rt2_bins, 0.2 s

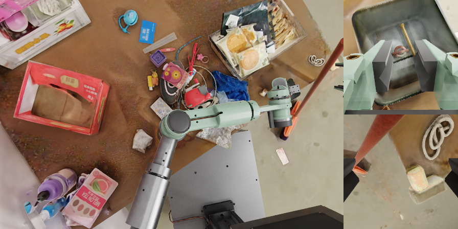R 396 -453 79, 27 -1 -96, 96 -2 27, 75. L 371 -255 33, 2 -56 -83, -100 -5 1, 21. Camera 352 299 960, 1 -10 -100, -17 -98 9

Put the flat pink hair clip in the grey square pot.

0 128 128 128 128 128 128 0 128 130 136 128 128 127 182
